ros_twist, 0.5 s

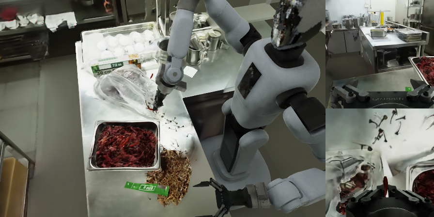R 444 -173 127, 27 -10 -96, 32 95 -1, 8. L 424 339 250, 93 -25 -28, -27 -96 -1, 102. Camera 590 505 1091, -16 -56 -81, -96 26 1

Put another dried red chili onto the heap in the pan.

right_twist: {linear: {x: 0.168, y: 0.189, z: 0.061}, angular: {x: -0.04, y: -0.19, z: 0.45}}
right_gripper: {position: 0.006}
left_twist: {linear: {x: 0.000, y: 0.000, z: 0.000}, angular: {x: 0.00, y: 0.00, z: 0.00}}
left_gripper: {position: 0.102}
